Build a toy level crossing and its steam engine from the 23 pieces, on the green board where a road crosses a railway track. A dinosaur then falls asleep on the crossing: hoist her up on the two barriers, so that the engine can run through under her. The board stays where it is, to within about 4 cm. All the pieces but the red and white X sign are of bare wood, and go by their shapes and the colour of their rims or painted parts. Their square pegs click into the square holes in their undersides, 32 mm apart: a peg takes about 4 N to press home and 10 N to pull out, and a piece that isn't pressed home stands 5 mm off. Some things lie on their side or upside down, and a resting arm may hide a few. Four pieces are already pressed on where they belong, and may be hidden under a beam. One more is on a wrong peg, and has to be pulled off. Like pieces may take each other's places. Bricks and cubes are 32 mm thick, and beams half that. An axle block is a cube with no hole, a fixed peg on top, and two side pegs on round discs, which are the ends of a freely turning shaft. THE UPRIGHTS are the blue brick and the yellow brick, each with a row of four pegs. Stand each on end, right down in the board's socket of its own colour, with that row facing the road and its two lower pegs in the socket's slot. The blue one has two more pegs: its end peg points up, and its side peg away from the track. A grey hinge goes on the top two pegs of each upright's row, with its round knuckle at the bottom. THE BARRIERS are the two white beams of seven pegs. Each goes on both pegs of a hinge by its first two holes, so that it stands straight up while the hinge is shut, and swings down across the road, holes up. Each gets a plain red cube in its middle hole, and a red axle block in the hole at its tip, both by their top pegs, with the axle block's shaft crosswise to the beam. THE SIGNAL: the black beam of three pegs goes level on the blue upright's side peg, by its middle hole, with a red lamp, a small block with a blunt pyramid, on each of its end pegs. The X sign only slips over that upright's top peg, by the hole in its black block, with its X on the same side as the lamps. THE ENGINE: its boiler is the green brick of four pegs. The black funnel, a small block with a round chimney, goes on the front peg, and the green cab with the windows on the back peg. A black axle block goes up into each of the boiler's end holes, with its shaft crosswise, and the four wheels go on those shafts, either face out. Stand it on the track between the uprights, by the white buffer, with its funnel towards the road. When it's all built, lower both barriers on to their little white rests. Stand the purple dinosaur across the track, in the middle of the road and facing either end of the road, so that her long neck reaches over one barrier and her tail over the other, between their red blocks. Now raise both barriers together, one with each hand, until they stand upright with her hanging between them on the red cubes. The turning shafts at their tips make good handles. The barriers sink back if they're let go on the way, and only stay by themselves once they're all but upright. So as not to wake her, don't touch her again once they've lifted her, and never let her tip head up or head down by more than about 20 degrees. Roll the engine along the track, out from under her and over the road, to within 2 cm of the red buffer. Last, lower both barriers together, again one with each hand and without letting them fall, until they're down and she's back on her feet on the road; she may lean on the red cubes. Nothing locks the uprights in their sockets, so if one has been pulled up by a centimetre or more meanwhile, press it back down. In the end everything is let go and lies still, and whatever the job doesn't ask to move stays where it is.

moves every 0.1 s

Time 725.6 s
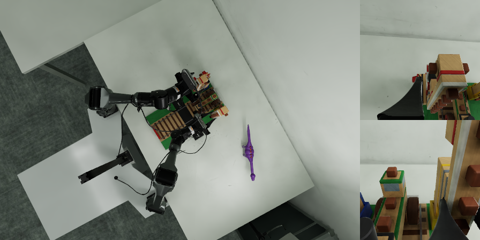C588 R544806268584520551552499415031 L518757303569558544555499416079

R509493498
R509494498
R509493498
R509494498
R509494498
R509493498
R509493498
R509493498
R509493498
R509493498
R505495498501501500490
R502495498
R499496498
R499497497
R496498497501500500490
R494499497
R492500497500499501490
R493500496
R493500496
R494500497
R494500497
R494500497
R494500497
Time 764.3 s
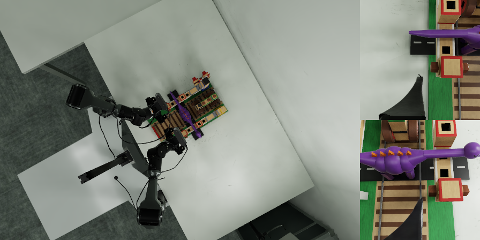C588 R501802240548582530554500416080 L476800277542587528555500417078

L505508497
L504506498
L503505499
L502504499
L502504499
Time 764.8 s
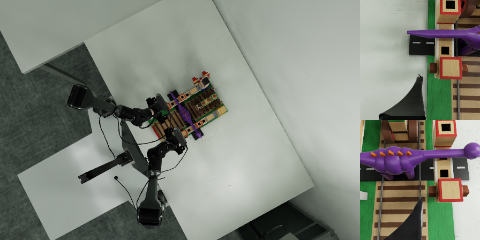C588 R501802240548582530554500416080 L477801277542586528556500417078

L502504499
L502504499
L501502499
hold
hold
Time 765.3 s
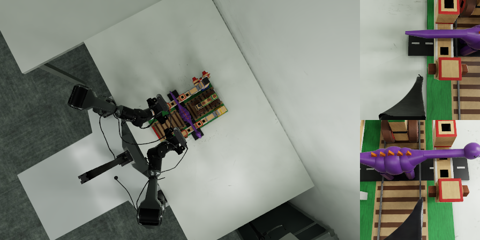C588 R501802240548582530554500416080 L477802277542586529555501417078

hold
R503507503 L503507502
R506513506 L505514504
R508517508 L507518505
R509516508 L508517506
R508512507 L507513506
